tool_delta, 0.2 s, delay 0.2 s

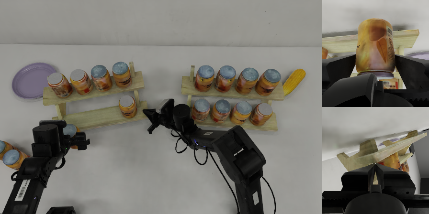R -72 836 422, -85 25 47, -53 -31 -79, 0. L -324 769 294, -3 75 66, -100 0 -5, 64. Camera 892, -1 88 47, 100 1 0

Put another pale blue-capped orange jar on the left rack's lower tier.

R515497499502504502500 L431413531533495536480
